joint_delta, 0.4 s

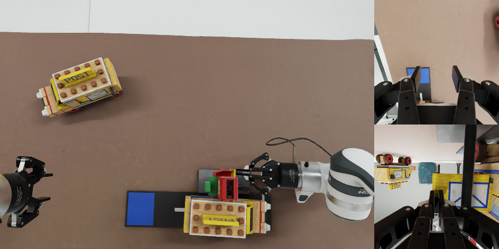R joints -29 4 28 -147 84 105 30, 419 -172 116, 5 97 -26, -100 5 -1, 9. L joints 5 -31 -15 -132 -10 103 -91, 392 331 283, 0 -3 -100, 100 -4 0, 52. Camera 450 10 878, 15 -2 -99, 0 -100 2

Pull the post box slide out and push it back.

R499507501504497500502491 L474512460497447524445499
